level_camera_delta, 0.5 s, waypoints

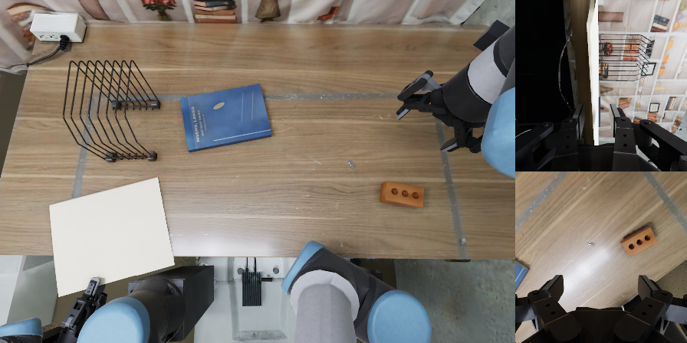R 294 454 196, 0 100 0, 75 0 -66, 85. L -399 751 -97, 26 0 96, -1 -100 0, 30. Camera 756, 0 97 26, 100 0 0

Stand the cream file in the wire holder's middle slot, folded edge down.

R500500500 L500499500500501500470
